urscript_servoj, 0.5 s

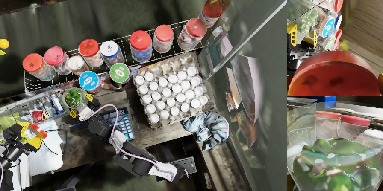R joints 45 132 65 57 13 1, 439 65 77, 84 50 -19, 52 -86 3, 91. L joints 7 75 59 -23 47 -87, 361 231 261, 61 -67 -43, 61 4 79, 90. Camera 350 -231 1235, 4 -1 -100, -24 -97 0
servoj([0.7785, 2.3121, 1.1277, 0.9889, 0.2337, 0.0176]) # right
rq_move(9) # right
servoj([0.1158, 1.3175, 1.0376, -0.4059, 0.8237, -1.5271]) # left
rq_move(11) # left

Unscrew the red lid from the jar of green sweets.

servoj([0.7752, 2.3512, 1.1554, 1.0312, 0.2051, 0.0168]) # right
rq_move(117) # right
servoj([0.1318, 1.3001, 1.0231, -0.3316, 0.8612, -1.5323]) # left
rq_move(123) # left
